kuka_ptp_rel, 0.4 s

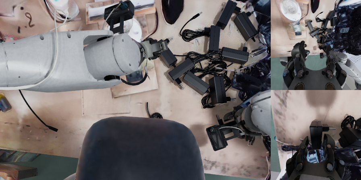R joints 21 -26 -55 -113 -66 -43 22, 273 -291 35, -7 13 -99, 90 43 -1, 48. L joints -42 -66 30 -111 -114 40 14, 415 -12 300, 35 -33 -88, 27 -86 43, 68. Camera 142 0 1280, 17 2 -99, 10 -100 0

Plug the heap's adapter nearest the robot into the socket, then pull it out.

R: PTP_REL {A1 0.36, A2 -0.07, A3 -0.45, A4 -0.16, A5 -0.55, A6 0.12, A7 -0.78}
R: GRIP(0.0)
L: GRIP(68.4)
